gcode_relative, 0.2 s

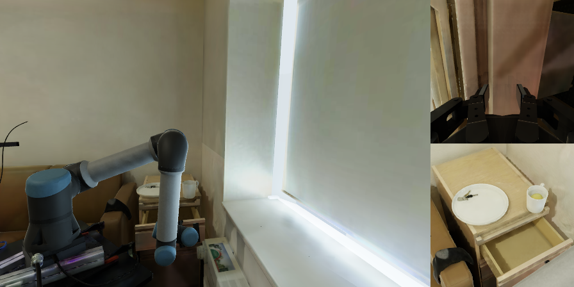R 555 -22 -107, 48 76 -43, -23 -36 -90, 39. Camera -208 -836 540, 79 60 -13, 60 -80 2

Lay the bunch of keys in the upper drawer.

G91 G1 X-0.7 Y1.4 Z26.7 A-0.3 B0.2 C0.0 S38.5
